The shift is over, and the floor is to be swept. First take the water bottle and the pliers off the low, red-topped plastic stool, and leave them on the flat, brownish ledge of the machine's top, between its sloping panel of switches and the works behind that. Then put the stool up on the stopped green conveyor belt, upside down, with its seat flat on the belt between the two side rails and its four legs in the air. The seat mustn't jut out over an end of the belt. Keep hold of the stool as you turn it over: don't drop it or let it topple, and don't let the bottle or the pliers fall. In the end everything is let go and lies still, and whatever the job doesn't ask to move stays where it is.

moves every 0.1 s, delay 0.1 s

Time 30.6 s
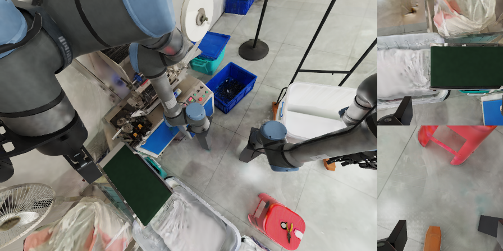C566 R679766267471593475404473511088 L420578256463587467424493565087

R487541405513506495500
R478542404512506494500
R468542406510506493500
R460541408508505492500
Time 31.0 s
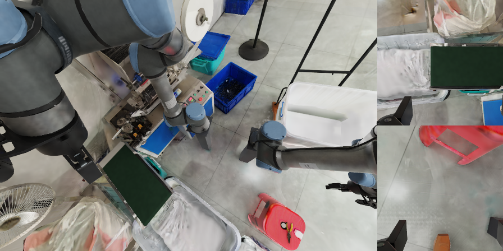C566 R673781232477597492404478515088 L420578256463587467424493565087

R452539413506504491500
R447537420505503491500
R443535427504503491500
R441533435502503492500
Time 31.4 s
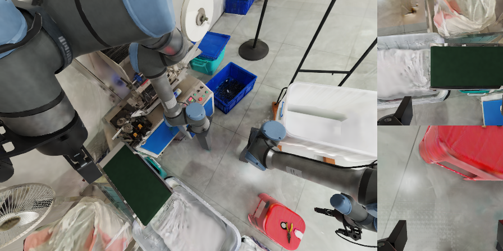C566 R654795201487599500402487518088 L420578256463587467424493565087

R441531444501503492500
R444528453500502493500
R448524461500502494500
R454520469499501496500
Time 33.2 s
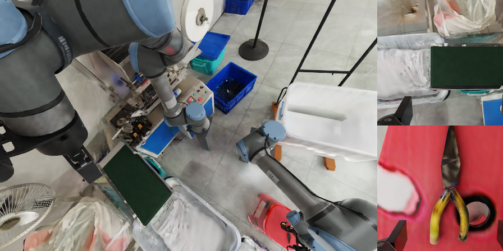C566 R622832175500600500403500523088 L420578256463587467424493565087

hold
hold
hold
R500501500500500500476
R500502500500500500476
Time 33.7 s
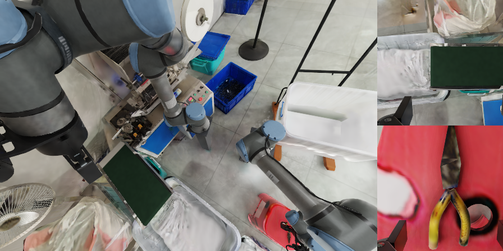C566 R622832175500600500403500523088 L420578256463587467424493565087

R500503500500500500477
R500503500500500500491
R500503500
R500502500
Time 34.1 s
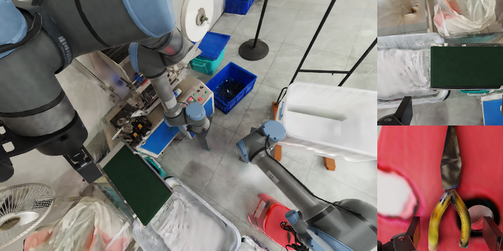C566 R622833175500600500403500523064 L420578256463587467424493565087

R501502500
hold
hold
R500501500
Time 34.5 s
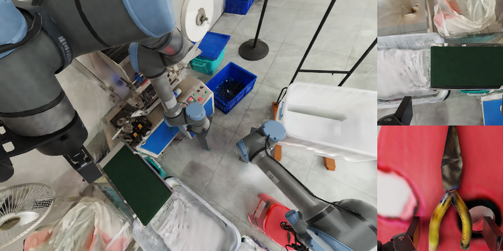C566 R622834175500600500403500523064 L420578256463587467424493565087

hold
R500502500
hold
hold
R500501500
hold
R500502500
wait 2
R500501500
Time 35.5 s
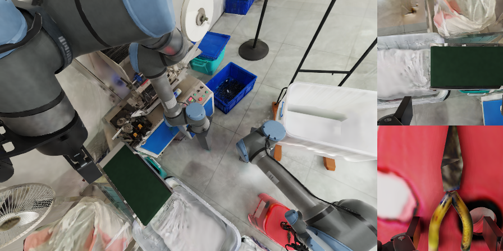C566 R622835175500600500403500523065 L420578256463587467424493565087

hold
R500500500
hold
R500499500
R500498500
R500497501
R500497500
R500498500
R500495499
R500492499
R500493499500500500460
R500496500500500500460
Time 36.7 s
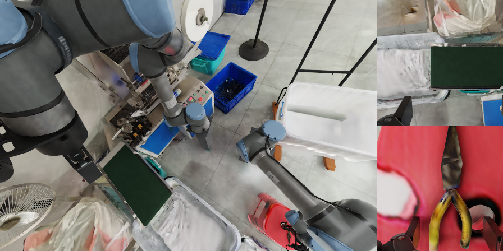C566 R622833175500600500403500523064 L420578256463587467424493565087

R500498500500500500460
R500498499500500500460
R507476505500499500460
R514454511500497500460
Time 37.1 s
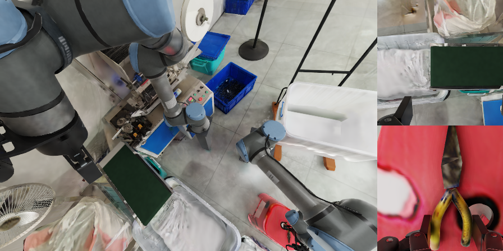C566 R622831175500600501403500523043 L420578256463587467424493565087

R525443522500495500460
R531450527500494500490
R536457534500493500490
R536459536500493500490
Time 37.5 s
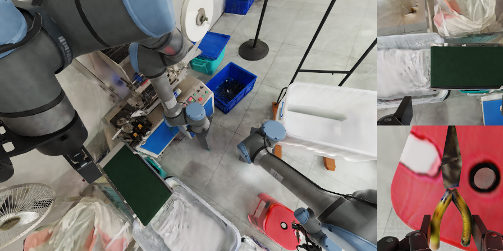C566 R633812185500600501401500516043 L420578256463587467424493565087

R536461540500492500490
R535461541500492499490
R534463543500491499490
R533463544500492500490
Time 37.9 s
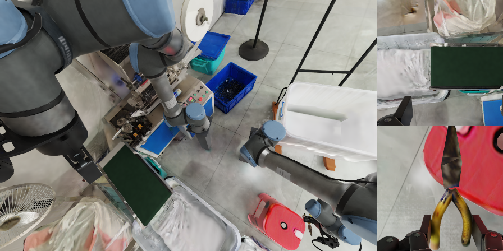C566 R645798200500600501400500505043 L420578256463587467424493565087

R531463545500491500490
R530463546500491500490
R527464547500491500490
R527464548500491500490
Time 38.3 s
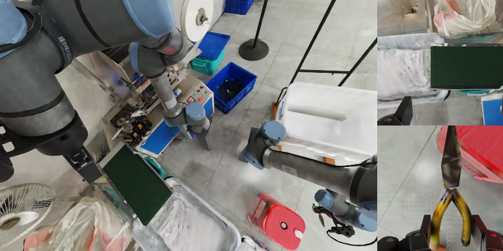C566 R656785217500600501400500494043 L420578256463587467424493565087

R523464550500491500490
R522464550500491500490
R520464552500491500490
R519464552500490500490
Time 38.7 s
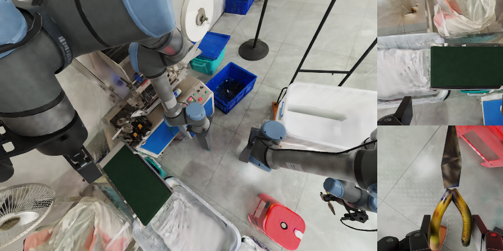C566 R664772236500600501402500482043 L420578256463587467424493565087

R516464553500490500490
R514464553501490500490
R511464554501490500490
R509464555500489499490
